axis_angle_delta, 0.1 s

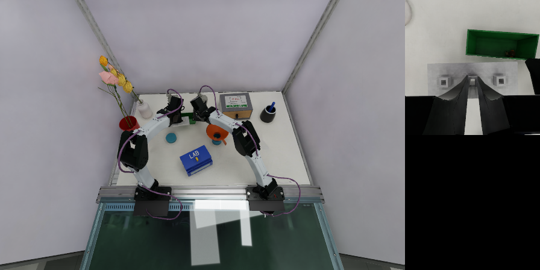R 469 72 82, 67 26 -70, -9 96 27, 27. L 423 195 128, 67 15 -73, 16 -99 -5, 16. Camera -170 0 962, 50 3 -87, 0 -100 -3

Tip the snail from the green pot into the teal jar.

right position: 2.6 -0.1 0.0; rotation: 0.61 -0.70 -0.36 2.8; gripper: 2.8
left position: -4.4 4.7 4.0; rotation: -0.04 -0.55 0.84 12.1; gripper: 0.0
